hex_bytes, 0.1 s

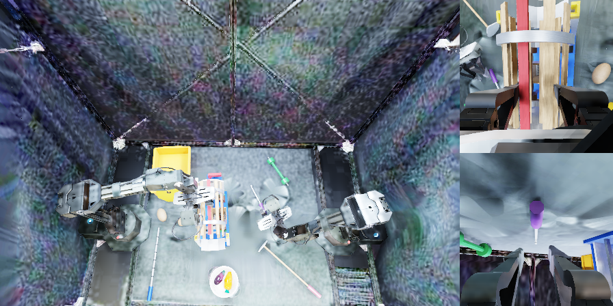R 148 1176 314, -32 64 70, -91 1 -42, 27. L -98 980 267, 29 94 -16, -96 28 -5, 43. Camera 1236, -1 89 45, 100 1 0

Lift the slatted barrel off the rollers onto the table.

8008008008008008009548407DF7467F88007FDFFF
